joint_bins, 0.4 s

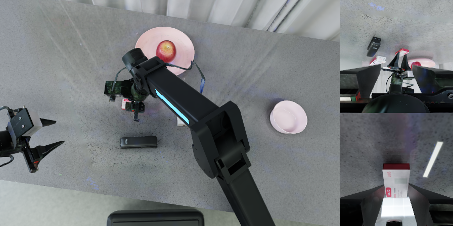R joints 34 152 124 -48 -16 -53, 422 98 35, 0 37 -93, -100 3 1, 36. L joints 32 97 49 -43 51 93, 285 279 150, 39 -66 -64, 86 52 -1, 60. Camera 150 7 715, 33 -6 -94, 0 -100 6

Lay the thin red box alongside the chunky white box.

128 94 64 173 144 186 100 128 128 128 128 128 128 181
